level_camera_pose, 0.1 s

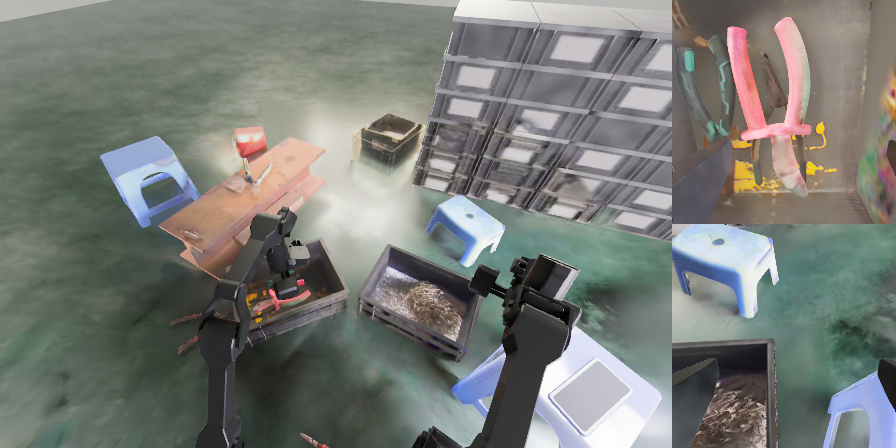R 407 562 337, 45 61 65, 83 -1 -56, 86. L -152 734 466, 2 100 1, 35 0 -94, 84. Camera 887, 0 72 69, 100 0 0
R602641334545561565583499444086 L462683367502600501535500406084

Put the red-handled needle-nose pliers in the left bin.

L471682359506600501526500403084
